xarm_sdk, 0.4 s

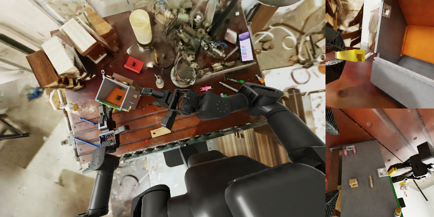R 371 219 129, 32 75 -58, 52 38 77, 95. L 412 480 49, 97 1 -24, -23 -17 -96, 14. Camera 288 136 700, 1 1 -100, -25 -97 -1
right.set_servo_cartesian([370.9, 219.1, 129.4, 127.4, -15.5, 145.3])
right.set_gripper_position(849)
left.set_servo_cartesian([411.9, 480.3, 48.5, -103.9, -9.3, -87.1])
left.set_gripper_position(124)

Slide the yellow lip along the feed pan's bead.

right.set_servo_cartesian([371.1, 218.7, 130.4, 127.3, -15.4, 145.4])
right.set_gripper_position(850)
left.set_servo_cartesian([453.8, 496.9, 55.5, -94.4, -2.4, -77.2])
left.set_gripper_position(0)
